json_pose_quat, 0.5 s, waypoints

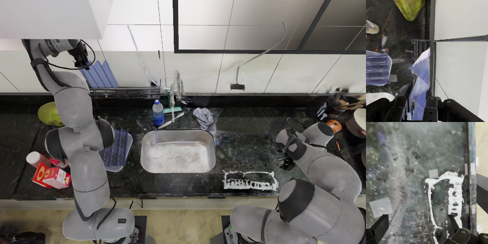R 328 -520 160, 2 12 -99, -99 14 0, 88. L 715 480 448, 14 -1 -99, 99 1 14, 23. Camera -103 9 1257, 52 -1 -86, 0 -100 1
{"right": {"position": [0.328, -0.520, 0.160], "rotation": [0.046, -0.654, 0.754, 0.041], "gripper": 0.088}, "left": {"position": [0.715, 0.480, 0.448], "rotation": [0.057, 0.701, 0.709, 0.045], "gripper": 0.023}}

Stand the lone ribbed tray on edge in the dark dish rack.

{"right": {"position": [0.327, -0.520, 0.161], "rotation": [0.046, -0.660, 0.749, 0.041]}, "left": {"position": [0.719, 0.480, 0.426], "rotation": [0.054, 0.703, 0.707, 0.054], "gripper": 0.000}}
